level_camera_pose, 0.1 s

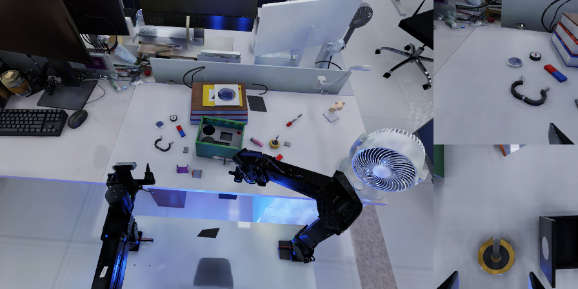R 153 893 388, 6 94 33, 99 0 -17, 50. L -286 814 395, -1 23 97, 100 -4 2, 88. Camera 932, 2 85 52, 100 -2 0
R538723347506594533599500483050 L429704349499523597600496502088

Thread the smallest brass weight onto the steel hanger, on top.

R538723347506594533599500483051
